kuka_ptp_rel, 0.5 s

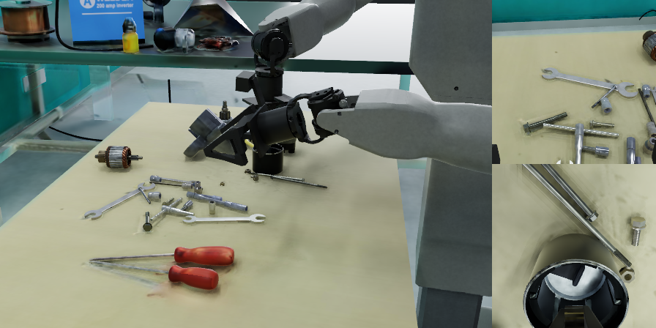R joints -52 -38 86 106 26 -30 77, 421 -31 80, -3 4 -100, 77 63 0, 10. L joints -30 4 2 -126 5 26 1, 450 239 167, 94 -3 -35, -2 -100 2, 89. Camera 134 1175 536, 25 -89 -39, -96 -27 0

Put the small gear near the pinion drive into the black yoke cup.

R: PTP_REL {A1 1.00, A2 0.08, A3 0.34, A4 -2.82, A5 -0.05, A6 2.28, A7 -2.33}
R: GRIP(5.0)
